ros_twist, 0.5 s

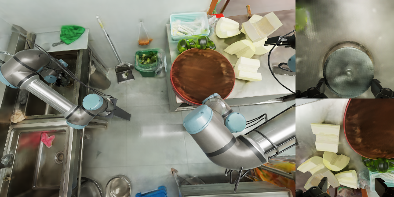R 374 -511 430, 50 -1 -87, 0 100 -1, 87. L 236 1065 -195, 0 0 -100, -100 5 0, 85. Camera -118 3 980, 24 11 -96, 16 -99 -7

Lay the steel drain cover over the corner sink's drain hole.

right_twist: {linear: {x: 0.000, y: 0.000, z: 0.000}, angular: {x: 0.00, y: 0.00, z: 0.00}}
right_gripper: {position: 0.088}
left_twist: {linear: {x: -0.003, y: -0.002, z: -0.049}, angular: {x: 0.00, y: 0.00, z: 0.00}}
left_gripper: {position: 0.068}
